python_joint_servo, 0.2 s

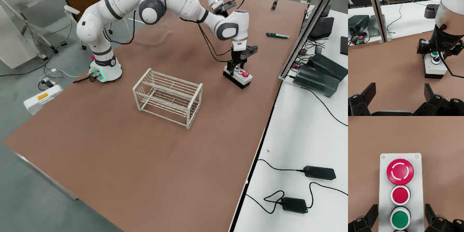R joints 29 61 -1 -60 -15 128 62, 727 -162 49, 23 -11 -97, -41 -91 0, 86. L joints -41 33 0 -101 101 167 -114, 599 22 167, 72 -28 -63, -36 -93 0, 88. Camera 855 -1143 844, -31 50 -81, 87 50 -2
right.servo_j([0.508, 1.065, -0.014, -1.049, -0.256, 2.237, 1.087])
right.gripper.move(0.086)
left.servo_j([-0.710, 0.567, -0.001, -1.756, 1.771, 2.910, -1.987])
left.gripper.move(0.088)

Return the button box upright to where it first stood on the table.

right.servo_j([0.507, 1.061, -0.011, -1.056, -0.256, 2.240, 1.087])
right.gripper.move(0.045)
left.servo_j([-0.706, 0.528, 0.001, -1.787, 1.743, 2.916, -1.954])
